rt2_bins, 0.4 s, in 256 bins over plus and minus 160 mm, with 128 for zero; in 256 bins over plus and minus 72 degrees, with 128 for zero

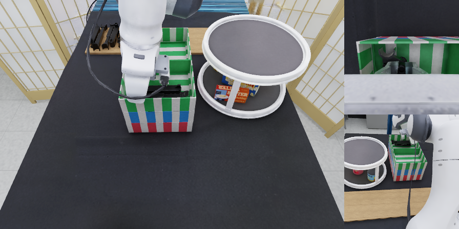R 738 -41 157, 1 -17 -99, -100 -7 0, 15. Camera 1133 71 566, -59 -3 -81, -5 100 0

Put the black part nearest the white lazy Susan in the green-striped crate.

0 128 128 127 127 128 128 174
